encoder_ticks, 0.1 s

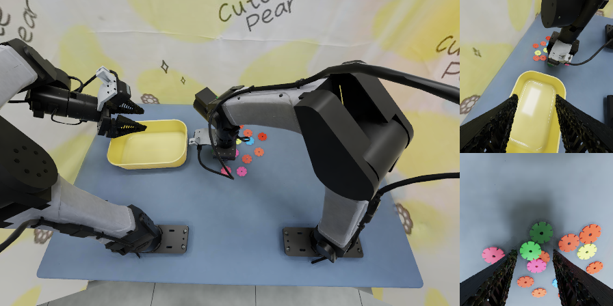R joints 45 114 75 -44 -1 -44, 269 39 20, 7 8 -99, 100 -3 7, 56. L joints 31 96 76 -81 46 105, 285 259 174, 24 -70 -67, -94 -34 1, 59. Camera -9 7 561, 45 2 -89, 2 -100 -1
2559,3344,2896,1542,2042,1544,56,2398,3145,2912,1126,2577,3242,59

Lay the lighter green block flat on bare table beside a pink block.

2567,3366,2862,1563,2046,1540,56,2398,3145,2912,1126,2577,3242,59
